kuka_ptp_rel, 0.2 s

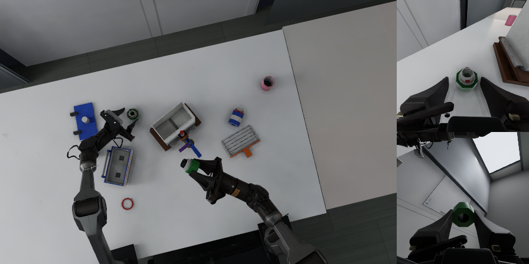R joints 24 73 -33 -35 -61 -108, 295 -63 360, 59 76 28, -70 30 65, 45. L joints -1 143 -100 -87 45 115, 578 150 29, 52 -69 -50, -80 -59 -2, 69. Camera 237 -64 1499, 15 -3 -99, -22 -98 0

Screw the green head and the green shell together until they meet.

R: GRIP(0.0)
L: PTP_REL {A1 -0.54, A2 0.97, A3 -1.39, A4 0.06, A5 -0.40, A6 -0.60}
L: GRIP(69.3)
